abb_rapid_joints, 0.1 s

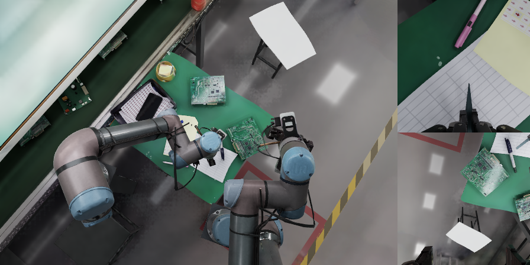R joints -72 -54 -111 -77 82 17, 379 -376 423, 49 -1 -87, 2 100 0, 88. L joints -134 -106 -114 -50 90 7, 274 -140 50, 0 1 -100, 77 64 0, 8. Camera 65 -165 1467, 20 7 -98, 34 -94 1
T_ROB_R: MoveAbsJ [-72.4,-54.0,-111.5,-76.6,81.6,17.2], vmax, fine, tool0;
T_ROB_R: g_MoveTo 87.6;
T_ROB_L: MoveAbsJ [-134.5,-106.5,-114.3,-50.1,90.4,6.6], vmax, fine, tool0;
T_ROB_L: g_MoveTo 7.7;

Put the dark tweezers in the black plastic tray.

T_ROB_L: MoveAbsJ [-134.5,-106.4,-114.2,-50.0,90.4,6.5], vmax, fine, tool0;
T_ROB_L: g_MoveTo 0.0;
